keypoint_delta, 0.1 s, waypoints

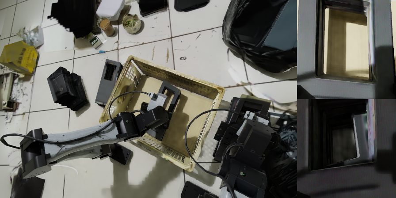R 129 635 29, 21 88 43, 89 0 -45, 98. L -155 694 129, 23 86 45, 90 -1 -43, 84. Camera 756, -28 93 25, 96 29 0

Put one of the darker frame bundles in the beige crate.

R501503501551502469445502522 L498531499456505514531500481
